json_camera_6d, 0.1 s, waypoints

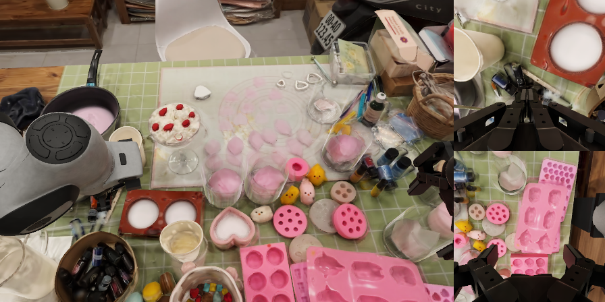R 285 97 440, 1 58 82, 9 81 -58, 85. L -265 78 687, -19 29 94, 25 94 -24, 1. Camera 721, 0 -54 -84
{"right": {"position": [0.285, 0.097, 0.440], "rotation": [0.996, -0.082, 0.045, 0.093, 0.812, -0.577], "gripper": 0.085}, "left": {"position": [-0.265, 0.078, 0.687], "rotation": [0.951, -0.185, 0.247, 0.245, 0.939, -0.241], "gripper": 0.001}}

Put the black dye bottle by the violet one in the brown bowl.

{"right": {"position": [0.285, 0.097, 0.440], "rotation": [0.996, -0.082, 0.045, 0.093, 0.812, -0.577], "gripper": 0.085}, "left": {"position": [-0.267, 0.074, 0.699], "rotation": [0.943, -0.250, 0.220, 0.299, 0.926, -0.231], "gripper": 0.026}}
